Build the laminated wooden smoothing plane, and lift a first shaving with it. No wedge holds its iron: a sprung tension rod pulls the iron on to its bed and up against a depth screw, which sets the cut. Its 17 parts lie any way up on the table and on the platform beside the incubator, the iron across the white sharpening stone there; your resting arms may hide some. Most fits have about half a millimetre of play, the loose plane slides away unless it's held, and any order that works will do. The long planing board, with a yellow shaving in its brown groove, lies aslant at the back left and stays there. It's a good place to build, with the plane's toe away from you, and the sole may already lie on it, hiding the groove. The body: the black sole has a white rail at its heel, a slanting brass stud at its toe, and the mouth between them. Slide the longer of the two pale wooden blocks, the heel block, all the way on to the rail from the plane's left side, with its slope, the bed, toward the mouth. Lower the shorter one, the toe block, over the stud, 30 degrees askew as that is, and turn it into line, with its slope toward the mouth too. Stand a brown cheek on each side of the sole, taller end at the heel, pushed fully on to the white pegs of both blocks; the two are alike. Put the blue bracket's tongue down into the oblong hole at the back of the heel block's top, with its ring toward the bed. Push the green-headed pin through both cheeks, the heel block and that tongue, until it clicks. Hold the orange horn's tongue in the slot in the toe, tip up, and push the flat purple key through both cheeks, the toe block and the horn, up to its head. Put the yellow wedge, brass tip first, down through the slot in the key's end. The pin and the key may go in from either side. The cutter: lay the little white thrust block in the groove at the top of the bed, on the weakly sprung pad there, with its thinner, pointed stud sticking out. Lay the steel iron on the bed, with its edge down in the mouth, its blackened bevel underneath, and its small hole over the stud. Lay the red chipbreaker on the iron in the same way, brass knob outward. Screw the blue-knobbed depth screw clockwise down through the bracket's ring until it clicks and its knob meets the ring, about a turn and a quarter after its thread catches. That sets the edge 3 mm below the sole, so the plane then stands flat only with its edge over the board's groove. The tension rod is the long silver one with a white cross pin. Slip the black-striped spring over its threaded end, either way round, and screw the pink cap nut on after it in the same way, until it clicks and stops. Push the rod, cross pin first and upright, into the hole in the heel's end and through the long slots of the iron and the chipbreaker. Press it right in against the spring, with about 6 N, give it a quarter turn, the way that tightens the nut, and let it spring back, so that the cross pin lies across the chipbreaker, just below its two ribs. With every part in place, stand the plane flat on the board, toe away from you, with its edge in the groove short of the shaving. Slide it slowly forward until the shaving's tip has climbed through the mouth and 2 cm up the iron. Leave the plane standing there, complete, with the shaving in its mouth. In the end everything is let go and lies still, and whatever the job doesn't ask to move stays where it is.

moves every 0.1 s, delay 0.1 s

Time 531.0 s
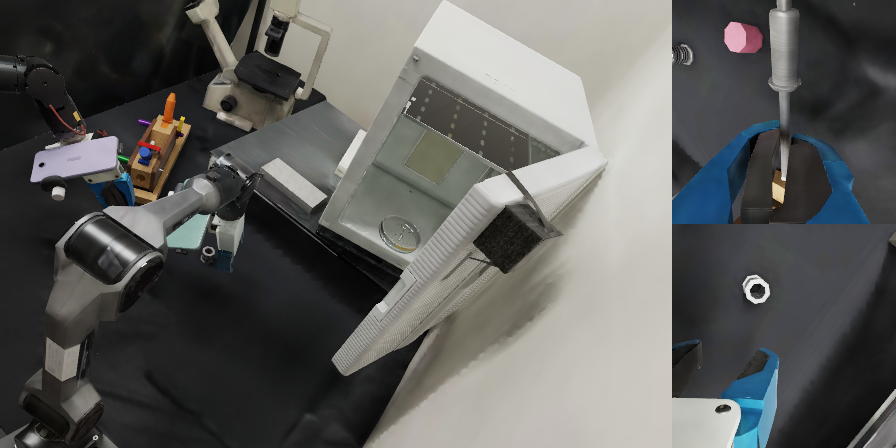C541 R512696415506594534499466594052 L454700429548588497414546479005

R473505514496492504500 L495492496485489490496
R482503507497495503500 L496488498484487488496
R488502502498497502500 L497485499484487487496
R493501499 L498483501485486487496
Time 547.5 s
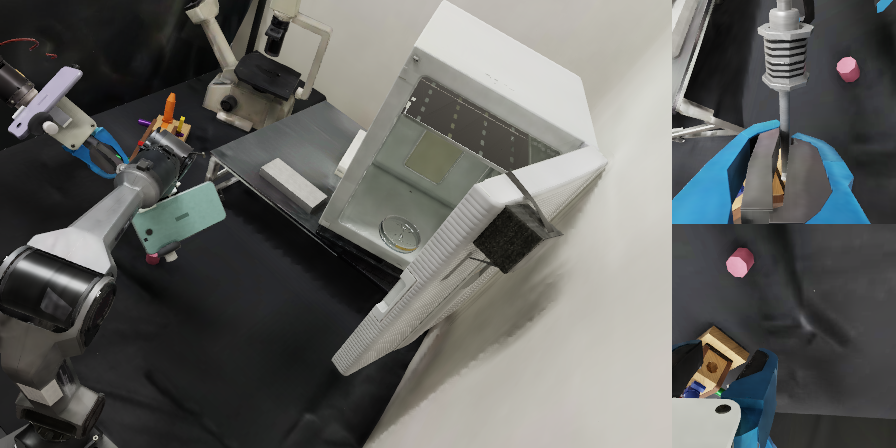C541 R464682412482592535438516424050 L451681436583555498461555426005

R511521497496479486500
R511522496496479486500
R511522495495479486500
R511522496495479487500
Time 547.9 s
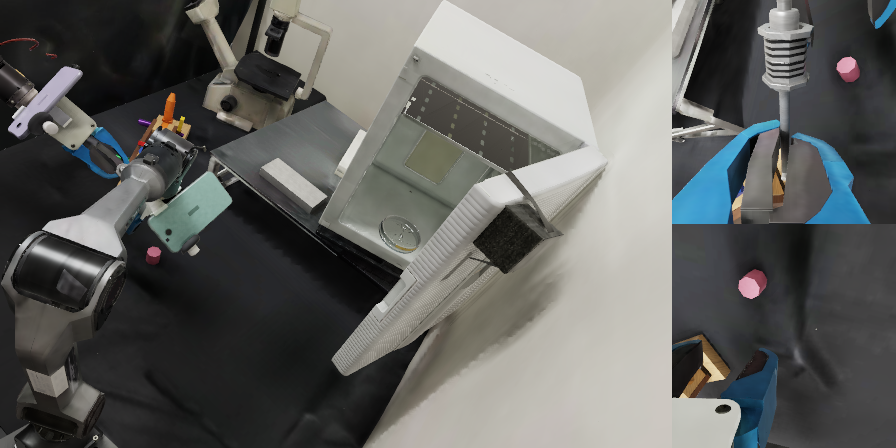C541 R467688412488595528460521411050 L451681436583555498461555426005

R511520496495480488500
R510518496495481489500
R509514496496485491500
R508511496496488493500
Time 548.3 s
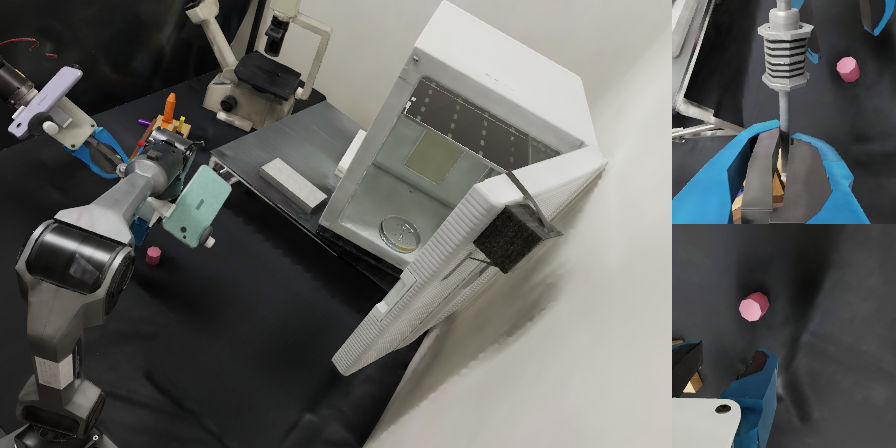C541 R469694412494597522483520404050 L451681436583555498461555426005

R507510495496490494500
R506510495496490495500
R506510494496490495500
R506510494496491495500
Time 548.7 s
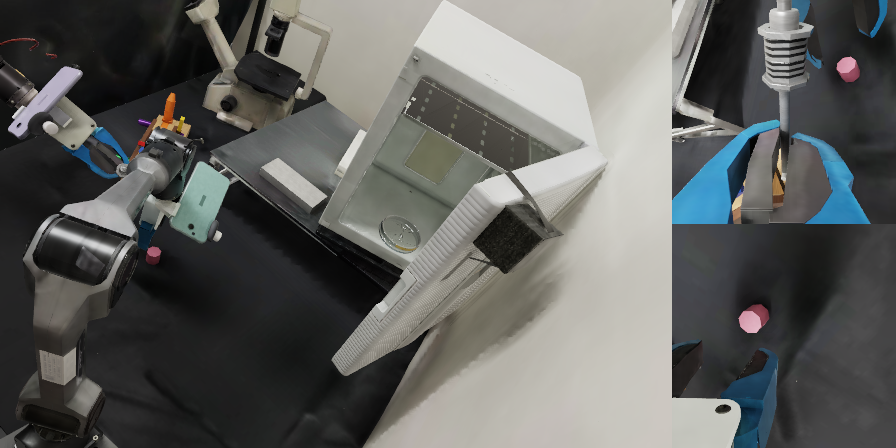C541 R471696412497598519495519402050 L451681436583555498461555426005

R506509494496492495500
R504506495497495497500
R503504495498497498500
R502502495
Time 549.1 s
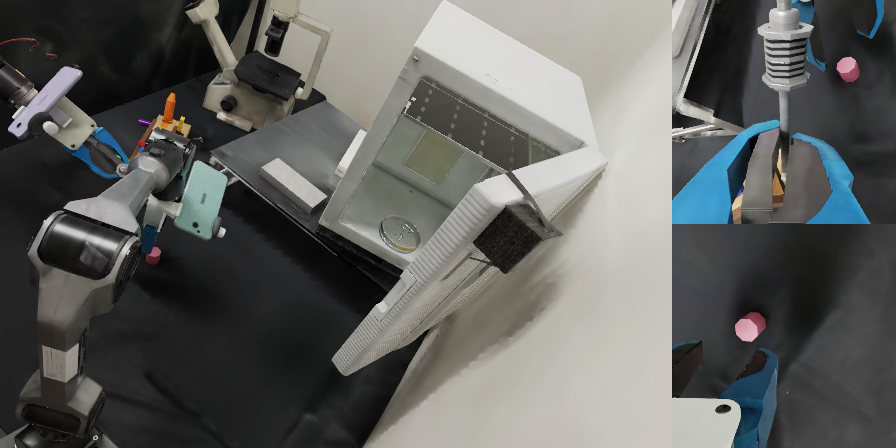C541 R472698412499598517502517402050 L451681436583555498461555426005

R502502495
R502502495
R502502495
R501502495
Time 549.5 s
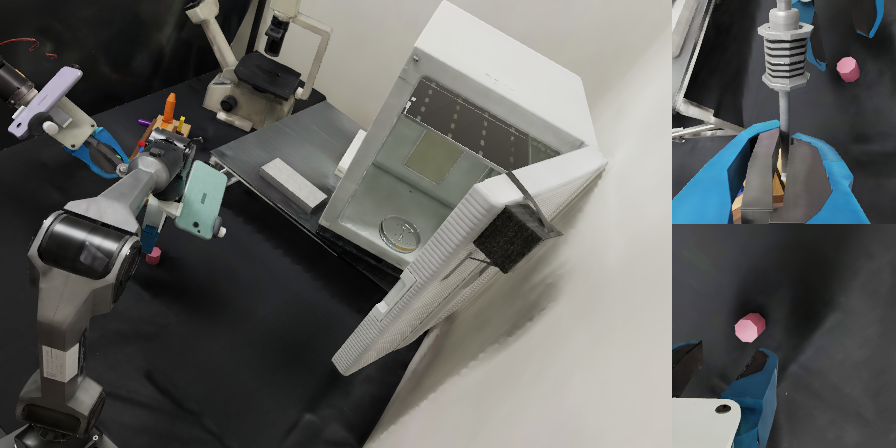C541 R472698412499599517503517402050 L451681436583555498461555426005

R501502496
R500502496
R500501497
R500501498
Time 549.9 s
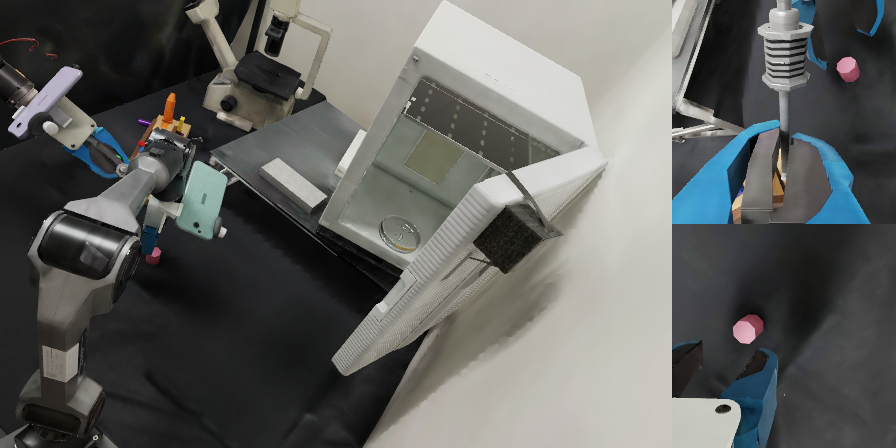C541 R473698411500599516503516401050 L451681436583555498461555426005

hold
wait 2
R501509501
R502518503499500500500
R504527506498500500500
